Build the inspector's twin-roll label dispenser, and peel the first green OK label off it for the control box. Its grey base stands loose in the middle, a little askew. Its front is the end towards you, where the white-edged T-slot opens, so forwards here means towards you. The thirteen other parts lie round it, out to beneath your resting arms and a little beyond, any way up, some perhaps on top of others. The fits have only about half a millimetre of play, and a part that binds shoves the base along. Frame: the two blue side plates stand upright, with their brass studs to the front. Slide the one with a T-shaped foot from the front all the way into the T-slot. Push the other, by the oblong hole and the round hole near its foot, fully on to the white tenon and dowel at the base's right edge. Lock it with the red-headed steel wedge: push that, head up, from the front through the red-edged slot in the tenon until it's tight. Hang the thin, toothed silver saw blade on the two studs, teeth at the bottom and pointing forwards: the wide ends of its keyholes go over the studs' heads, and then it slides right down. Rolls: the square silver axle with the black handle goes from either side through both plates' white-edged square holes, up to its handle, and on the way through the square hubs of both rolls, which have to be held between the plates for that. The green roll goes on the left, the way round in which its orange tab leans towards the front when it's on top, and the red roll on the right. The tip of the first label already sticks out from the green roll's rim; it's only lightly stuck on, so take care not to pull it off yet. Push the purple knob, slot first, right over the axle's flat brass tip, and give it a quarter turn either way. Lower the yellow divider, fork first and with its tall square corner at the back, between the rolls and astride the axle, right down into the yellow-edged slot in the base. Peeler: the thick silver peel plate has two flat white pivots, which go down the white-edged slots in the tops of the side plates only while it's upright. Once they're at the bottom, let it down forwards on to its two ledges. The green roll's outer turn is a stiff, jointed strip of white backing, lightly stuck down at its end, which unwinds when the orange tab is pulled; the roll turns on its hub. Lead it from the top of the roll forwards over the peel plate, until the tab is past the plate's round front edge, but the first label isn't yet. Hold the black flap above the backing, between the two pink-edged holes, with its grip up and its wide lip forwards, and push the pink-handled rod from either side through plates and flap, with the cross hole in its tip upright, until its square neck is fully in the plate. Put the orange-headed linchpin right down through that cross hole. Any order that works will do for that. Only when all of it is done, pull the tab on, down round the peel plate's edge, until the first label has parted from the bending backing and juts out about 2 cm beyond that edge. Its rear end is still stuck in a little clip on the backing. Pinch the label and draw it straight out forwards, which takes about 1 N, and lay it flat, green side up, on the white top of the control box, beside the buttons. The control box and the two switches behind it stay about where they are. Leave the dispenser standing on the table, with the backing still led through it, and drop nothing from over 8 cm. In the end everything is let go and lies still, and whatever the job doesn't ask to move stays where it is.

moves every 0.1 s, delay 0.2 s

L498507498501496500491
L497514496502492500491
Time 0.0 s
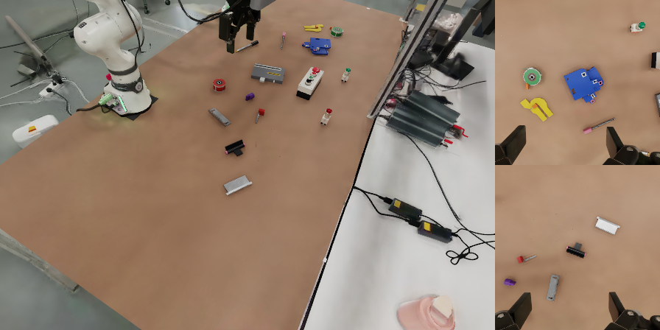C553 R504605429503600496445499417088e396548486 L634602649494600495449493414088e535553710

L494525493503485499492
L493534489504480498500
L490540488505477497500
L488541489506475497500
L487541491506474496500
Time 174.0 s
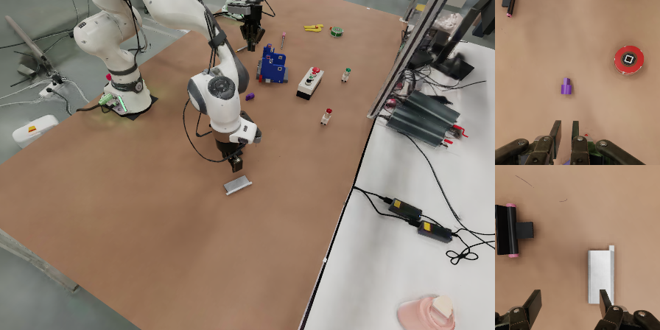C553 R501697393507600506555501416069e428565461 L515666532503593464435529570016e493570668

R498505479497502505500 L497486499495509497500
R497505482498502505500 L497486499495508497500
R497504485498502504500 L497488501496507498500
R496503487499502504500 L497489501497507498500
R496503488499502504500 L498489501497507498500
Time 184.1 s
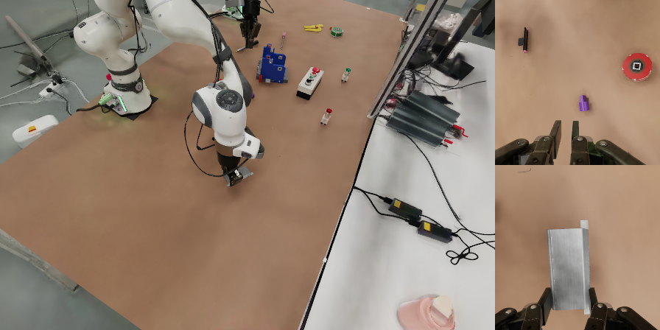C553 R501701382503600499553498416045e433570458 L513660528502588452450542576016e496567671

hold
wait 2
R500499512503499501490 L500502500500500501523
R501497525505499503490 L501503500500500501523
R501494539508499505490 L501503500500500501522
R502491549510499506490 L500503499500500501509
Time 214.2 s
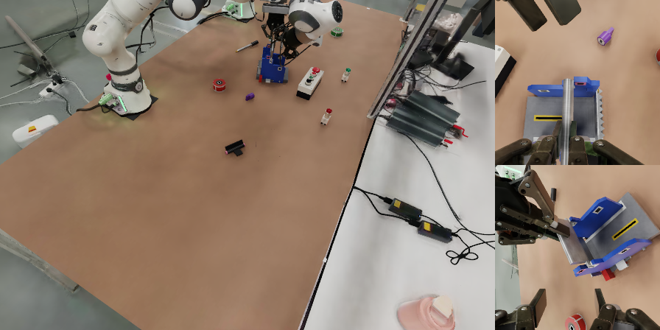C553 R543665538456573553559568456059e459591489 L542678563498592461400501509011e504558681

L502504502
L502503502
L502503503
L502502502
L502502503
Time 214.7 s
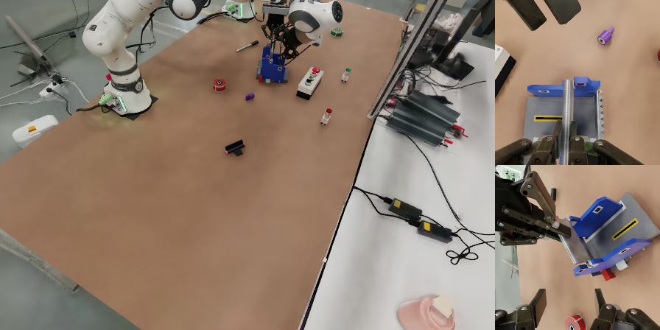C553 R543665538456573553559568456059e459591489 L542679563498592462400502509011e504559681

L502502503
L502502503
L502502503
L502502503
L502502503
L502502503
L501501502
L501501502499500500490
hold
L501500501498500500490
hold
L500499501
L500499500497500500490
L500499500496500500490
L500498500496500501490
L500498500496501501490
L500498500496501501490
L500497500496500501490
L500497501496500501490
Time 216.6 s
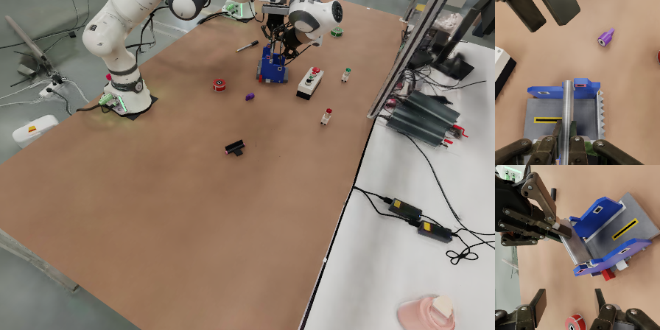C553 R543665538456573553559568456059e459591489 L542679562498592460400502509011e504559681

L500497501497500501490
L500497502
L500496502
L500496502
L500496502
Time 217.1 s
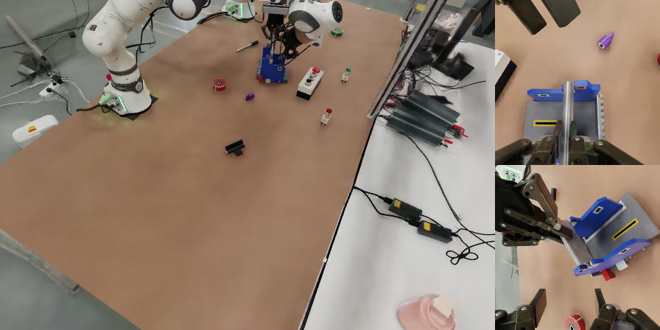C553 R543665538456573553559568456059e459591489 L542679562498591458400502509011e504559680

L500496502498500501490
L500496502
L500496502
L500496502
L500496502
L500496502
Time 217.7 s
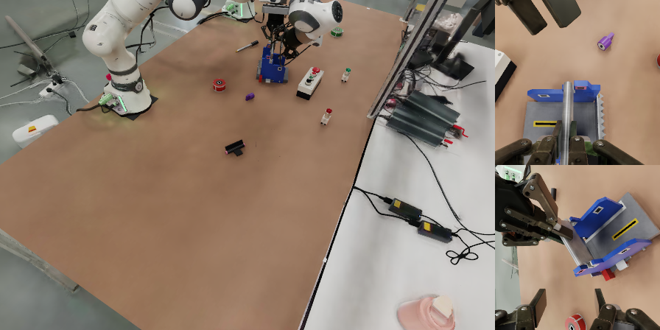C553 R543665538456573553559568457059e459591489 L542679561498590457400502509011e505559680

L500496502
L500496502
L500496502
L500496502
L499496502
L500496502
L500496502
L500496502
L500496502
L500497502498500501490
L500498502
L500498502497500501490
L500499502497500501490
L500500502
L500501502
L500502502498500501490
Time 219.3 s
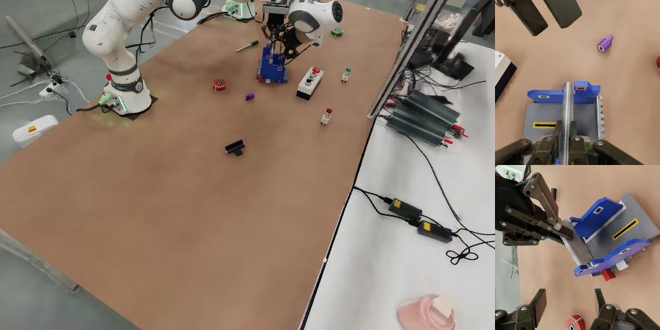C553 R543665538456573553559568457059e459591489 L542679561497589455400501509011e505559681

L500502502
L500503502498500500490
L499504502498500500490
L499505502
L500506502498500500490
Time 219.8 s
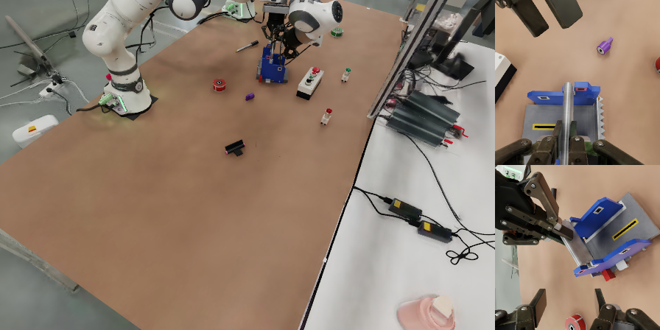C553 R543665538456573553559568457059e459591489 L542679561497588453400501508011e506559681

L500506502
L500507503
L499508503499500500490
L499509503
L499510503
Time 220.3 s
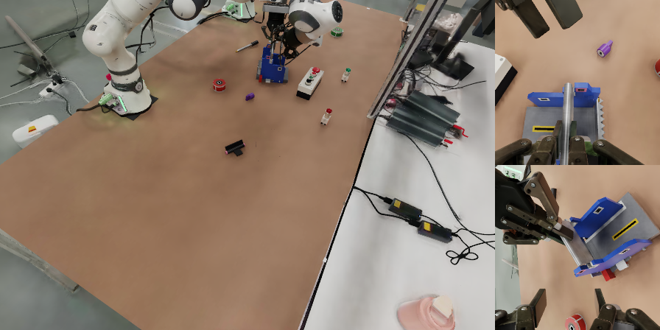C553 R543665538456573553559568457059e459591489 L542679561497587451400501508011e506559681

L499510503499500500490
L499511503
L499512504
L499512504
L499512504
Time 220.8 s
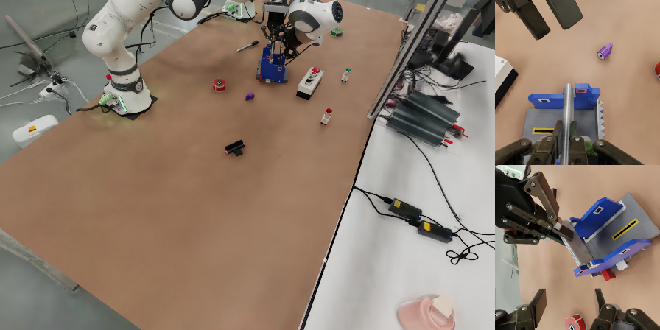C553 R543665538456573553559568457059e459591489 L542679561497586448400501508011e507559681

L499512504
L499512504
L499512504
L499512504
L499512504
L499512504
L499512504
L499512504
L499512504
L499512504
L499512504
L500508503
L500504502
L500501501
L500498501
L500495500
L500492500
L500489500
L500487500
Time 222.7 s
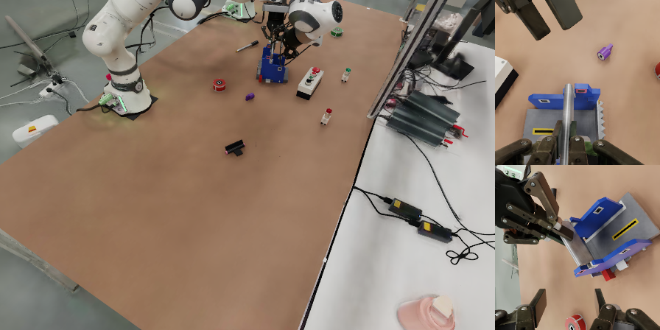C553 R543665538456573553559568457059e459591489 L542679561497586449400502508011e507558681

L500485499
L500484498
L500484496
L499484495
L499484494
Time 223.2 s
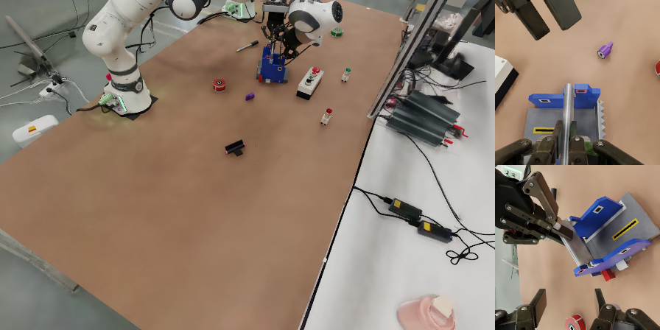C553 R543665538456573553559568457059e459591489 L542678561498586450400502509011e507558681

L499484493
L499484493
L499484493
L499484493
L499484493
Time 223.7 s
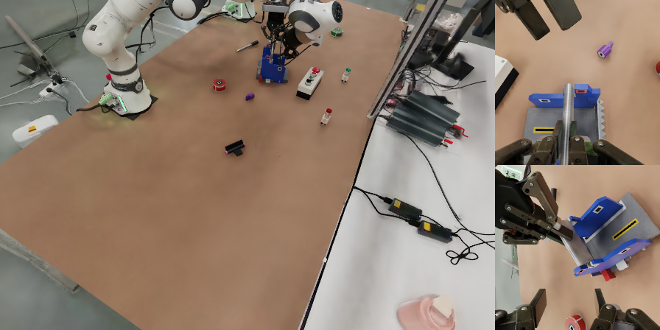C553 R543665538456573553559568457059e459591489 L542678561498587450400502508011e506558681

L499484493
L499485493
L499488495
L499490497
L498492498
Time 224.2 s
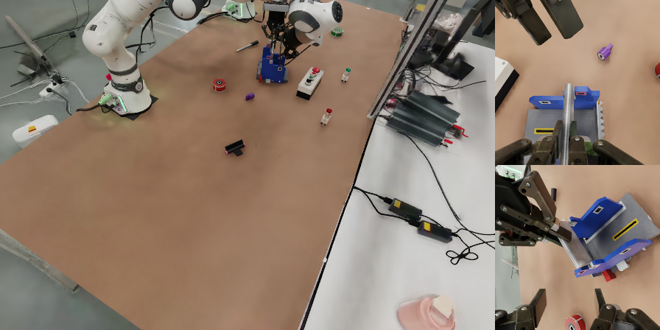C553 R543665538456573553559568457059e459591489 L542676560497587451400501508011e506558682

L498494499
L498498501
L498503503
L498506505
L498506505
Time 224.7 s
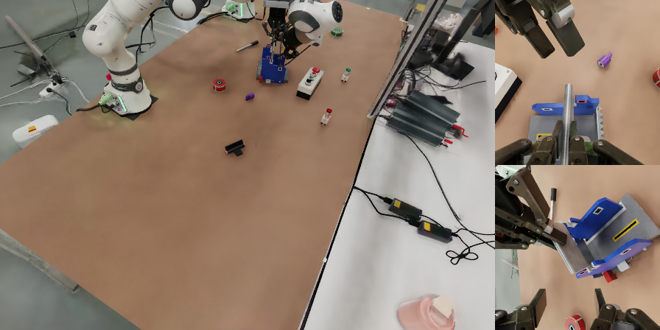C553 R543665538456573553559568457059e459591489 L542673558497586449400501508011e506558682

L498506505
L498505504
L498504502
L499502501
hold
hold
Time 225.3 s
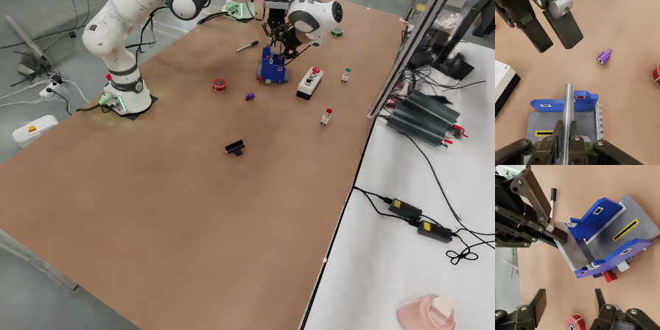C553 R543665538456573553559568457059e459591489 L542674559497586450400501508011e506558682

hold
L500499500
L500498500
L500498499500499499490
L500498499
L500498498
L500498498499498498490
L500498498
L500498498499498498490
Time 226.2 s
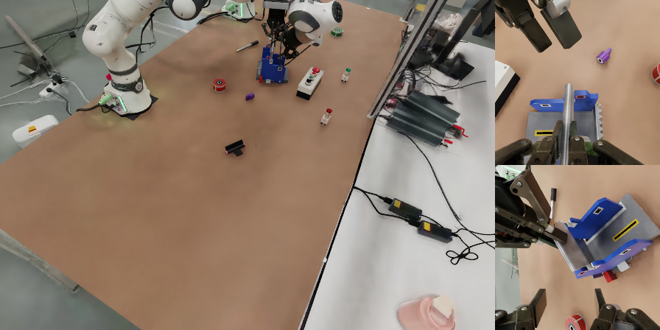C553 R543665538456573553559568457059e459591489 L542674559497587450400502508011e506558682

L500499498
L500499498
hold
hold
hold
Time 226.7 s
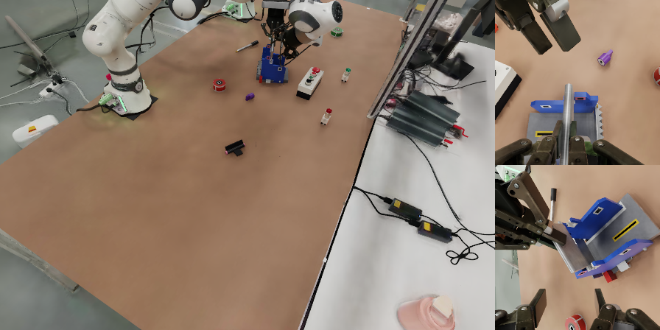C553 R543665538456573553559568457059e459591489 L541674559499586449400503507011e506558683

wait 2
L501501499
L501501499
L501501499
L501501499
L501501499
L501501499
L501501499
L501501499
L501502500
L501504500
L501504500
L501504500
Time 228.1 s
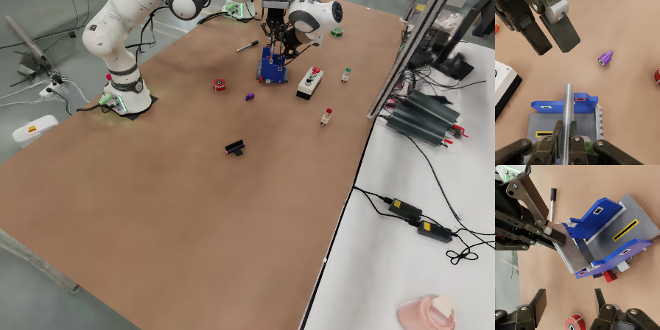C553 R543665538456573553559568457059e459591489 L541674559499586449400503507011e505558682

L501504499
L501503499
L501503499
L501504500
L501506500
L500507501
L501508501
L501509502
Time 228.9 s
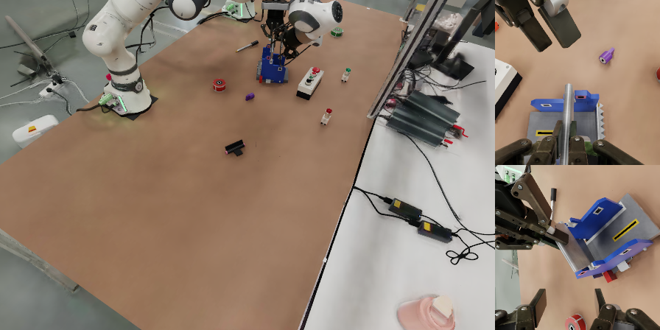C553 R543665538456573553559568457059e459591489 L542675559500586450400504506011e505558682

L501510502
L501511503
L501512503
L501513503
L501514504
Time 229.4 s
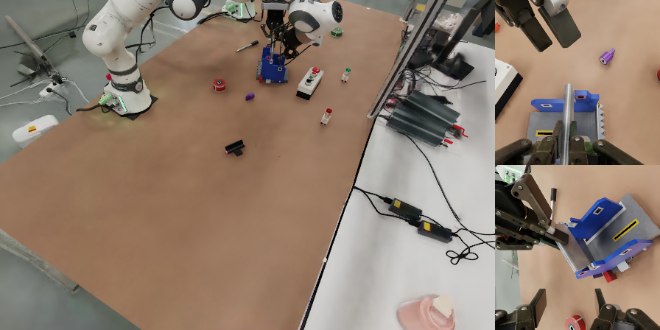C553 R543665538456573553559568457059e459591489 L542675559501586449400504506011e505558682

L501515504
L501516505
L501516505
L501516505
L501516505
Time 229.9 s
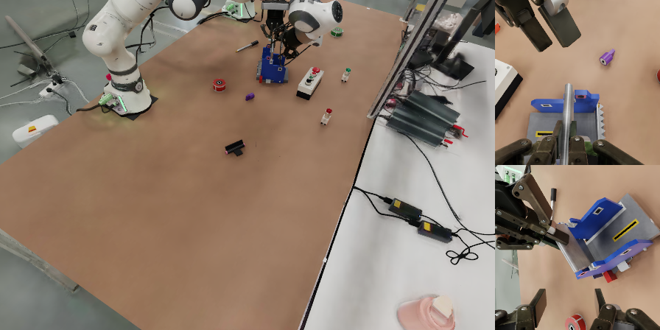C553 R543665538456573553559568457059e459591489 L542675559501586448400504506011e505558682

L501516505
L501516505
L501515505
L501515505
L501515505
L501515505
L501515504
L501515504
L501515504
L501515504
L501515504
L501515504
L501515504
L501515504500500500490
L501516505
L501517505499501500490
L501516504499501501490
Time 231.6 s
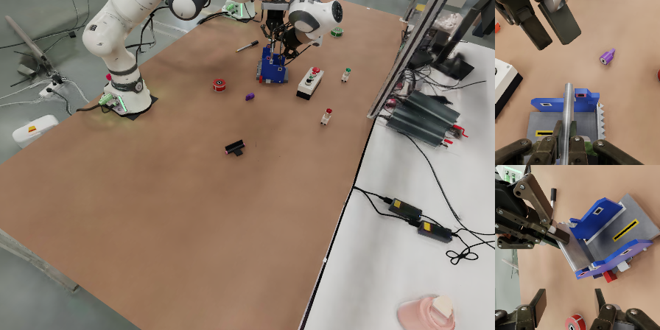C553 R543665538456573553559568457059e459591489 L542676559501585448400504505011e506558681

L501514504498501501490
L500512502
L500510502498501500490
L500508501
L500506500497501500490
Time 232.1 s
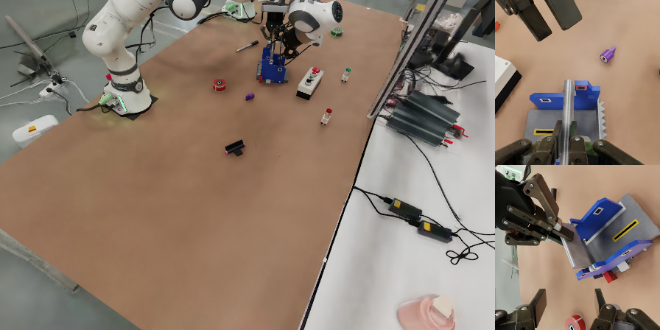C553 R543665538456573553559568457059e459591489 L542679561500584446400504506011e507559680

L500505499497500501490
L500505499
L500505498
L500505498
L500505498
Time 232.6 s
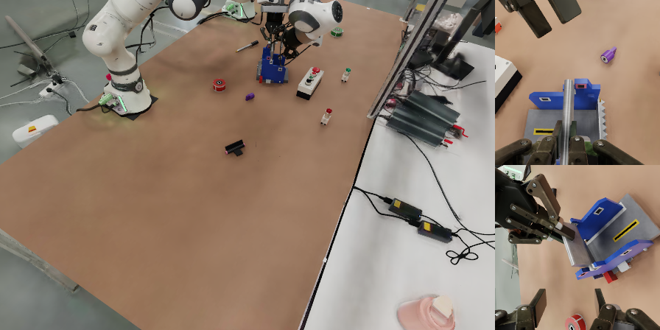C553 R543665538456573553559568457059e459591489 L542680561501583444400505505011e508559680

L500505498
L500505498
L500505498
L500505499
L500505499
L500505498
L500505498
L500505499
L500505499
L500503499
L500501499501500501490
L500499500
L500497500502500501490
L500496501
L501495502503499501490
L501495502
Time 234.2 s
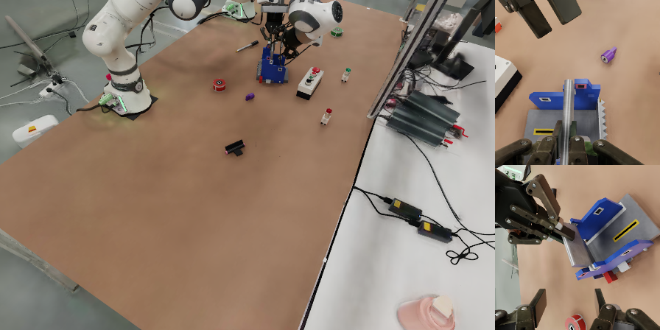C553 R543665538456573553559568457059e459591489 L542680561501583444400505505011e507559680

L501495502
L501495503502500501490
L501495503
L501495503503500501490
L501495503
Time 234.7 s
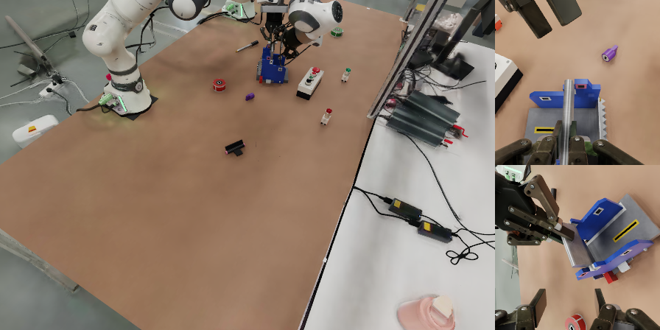C553 R543665538456573553559568457059e459591489 L542680561502584446400505504011e506559680

L501495503
L501495503502500501490
L501495503
L500494503
L500494502501501500490
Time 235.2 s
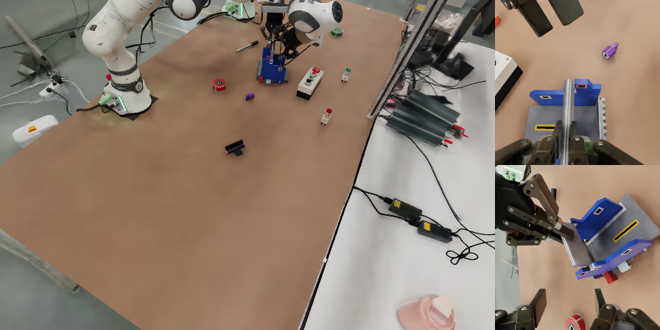C553 R543665538456573553559568457059e459591489 L542680561502586449400504504011e505559681

L500494502
L500493502501500500490
L500493501
L500494501501500500490
L500496501
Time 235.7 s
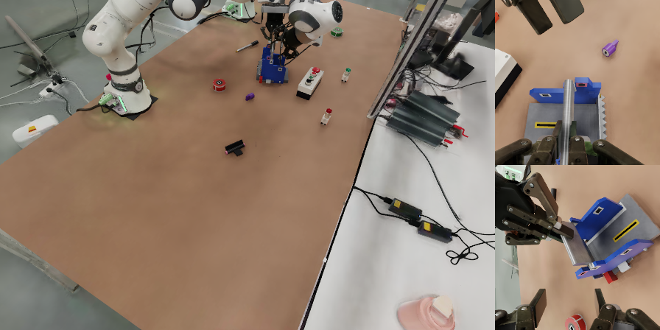C553 R543665538456573553559568457059e459591489 L542679562501587451400504504011e505559681

L499498501502500500490
hold
hold
L499502500
L498503500
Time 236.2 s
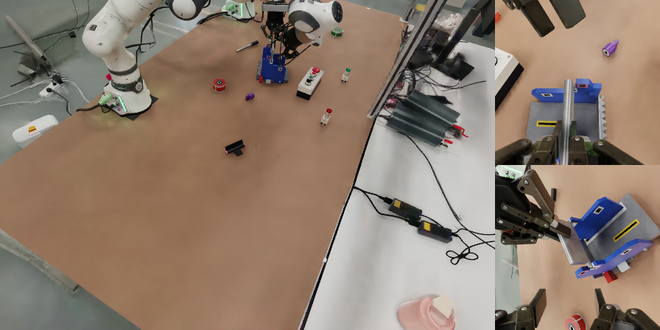C553 R543665538456573553559568457059e459591489 L543678562502588452400504504011e505558682

L498504499502501500490
L498504499
L499504499
L499504499502500500490
L499505498
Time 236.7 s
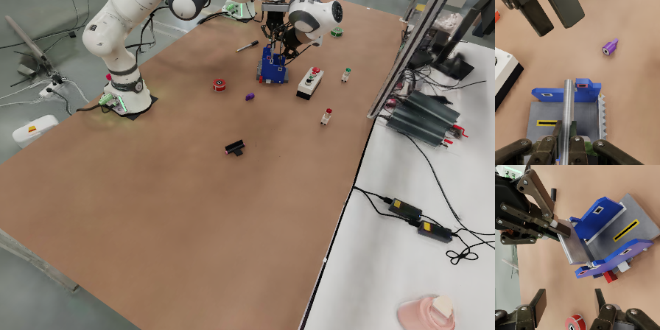C553 R543665538456573553559568457059e459591489 L542678562502588453400504505011e505558682

L499506498503500500490
L499507497
L499508497
L499509496503499501490
L499510496
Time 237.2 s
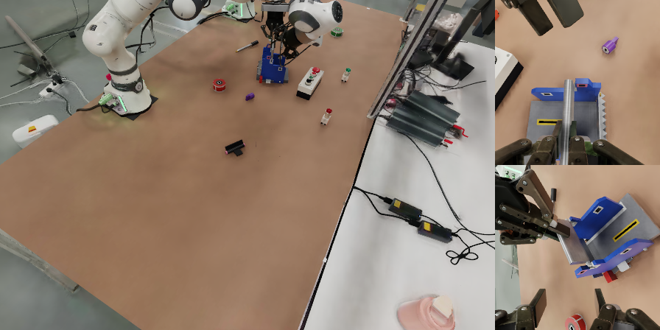C553 R543665538456573553559568457059e459591489 L542678562502589454400505505011e505558682

L499511496
L499513495
L499514495
L499515495
L499516495
L499517495
L499518495
L499518495
L499518495
L499518495
L499518495
L499517495
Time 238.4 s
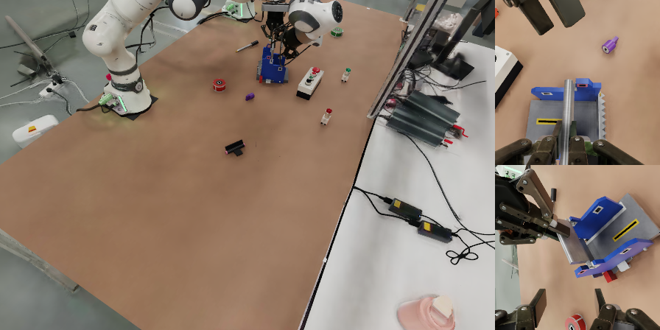C553 R543665538456573553559568457059e459591489 L542678562501589454400504505011e504558682

L500514496
L500508496
L500502498
L500502500
L500502500
